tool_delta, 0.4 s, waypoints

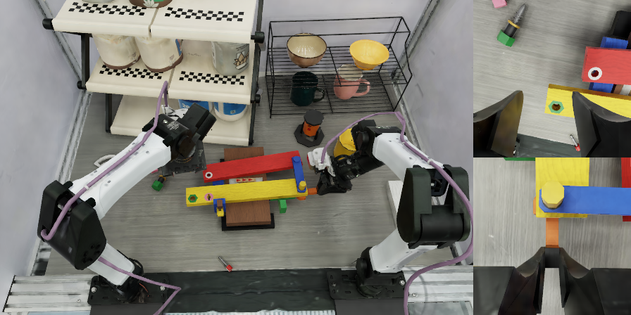R 223 873 442, -71 71 -5, -9 -1 100, 14. L -151 797 465, -17 89 43, 97 8 23, 57. Camera 953, -1 85 53, 100 1 0

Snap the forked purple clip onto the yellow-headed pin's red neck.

R500500500500500500486 L490375545535526446499
